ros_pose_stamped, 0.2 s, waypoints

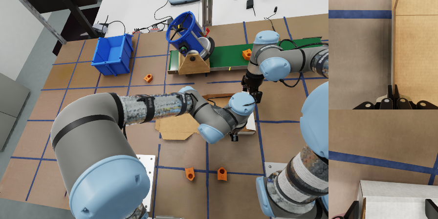R 416 -205 45, -32 4 -95, -93 -23 30, 88. L 250 -116 35, 0 1 -100, 100 3 0, 4. Camera -2 2 859, 40 24 -89, 9 -97 -22
right_pose: {position: {x: 0.4158, y: -0.2053, z: 0.0449}, orientation: {x: 0.771, y: -0.616, z: -0.138, w: 0.087}}
right_gripper: {position: 0.0876}
left_pose: {position: {x: 0.2502, y: -0.1159, z: 0.0348}, orientation: {x: -0.695, y: -0.719, z: -0.004, w: 0.004}}
left_gripper: {position: 0.0038}

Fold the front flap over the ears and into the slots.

right_pose: {position: {x: 0.4203, y: -0.1926, z: 0.0450}, orientation: {x: 0.748, y: -0.646, z: -0.100, w: 0.118}}
left_pose: {position: {x: 0.2501, y: -0.1161, z: 0.0350}, orientation: {x: -0.694, y: -0.719, z: -0.004, w: 0.005}}
left_gripper: {position: 0.0000}
